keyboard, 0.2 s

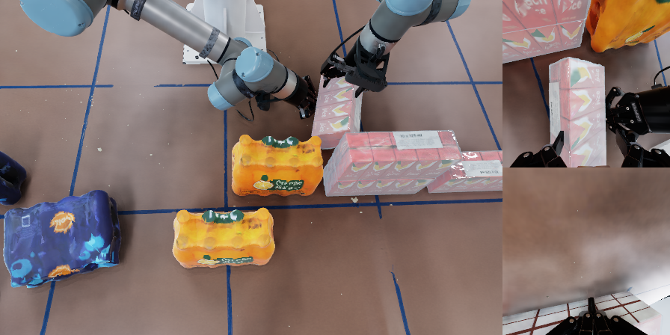R 235 771 567, 69 71 15, 2 -23 97, 0. L 272 684 554, -15 99 4, -96 -15 22, 88. Camera 791, 4 90 42, 100 -5 0

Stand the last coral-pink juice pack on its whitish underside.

R> a26 r8 w3 L> a13 r1 w3 k1 l4 x1
